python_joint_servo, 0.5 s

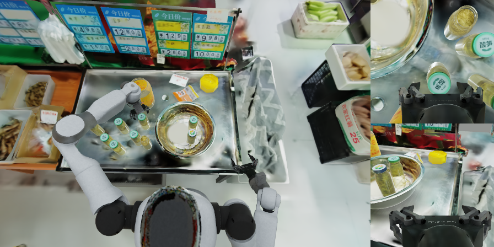R joints -120 73 72 135 21 -31 -38, 307 -340 192, 80 22 -55, 27 -96 0, 102. L joints 141 52 -80 -76 -9 -23 63, 557 256 161, 1 0 -100, -53 85 0, 80. Camera 43 -29 1297, 38 0 -92, 2 -100 0
right.servo_j([-2.096, 1.279, 1.260, 2.361, 0.364, -0.549, -0.668])
right.gripper.move(0.102)
left.servo_j([2.469, 0.907, -1.388, -1.331, -0.153, -0.410, 1.096])
left.gripper.move(0.080)

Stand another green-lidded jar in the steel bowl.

left.servo_j([2.554, 0.930, -1.373, -1.293, -0.101, -0.396, 1.016])
left.gripper.move(0.034)
